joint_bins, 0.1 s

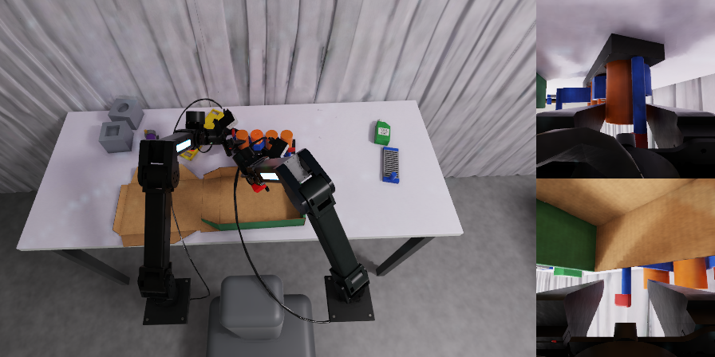R joints 36 132 78 -14 55 62, 450 -91 83, 68 -52 -52, 60 80 -1, 49. L joints -5 149 104 -5 52 45, 563 66 70, 34 -83 -45, 93 36 3, 46. Camera -159 -43 1004, 50 1 -87, -1 -100 -2

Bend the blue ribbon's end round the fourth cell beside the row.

126 129 127 135 127 123 134 128 128 127 129 128 127 0
